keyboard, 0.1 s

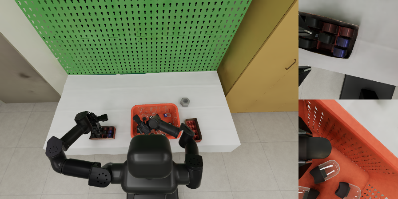R -111 1315 495, -24 93 29, 77 0 64, 36. L -451 1229 456, 15 98 -13, 25 -16 -96, 53. Camera 1403, -2 85 53, 100 2 0

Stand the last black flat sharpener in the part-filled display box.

R> r8 x36 L> d5 r2 w2 k1 q1
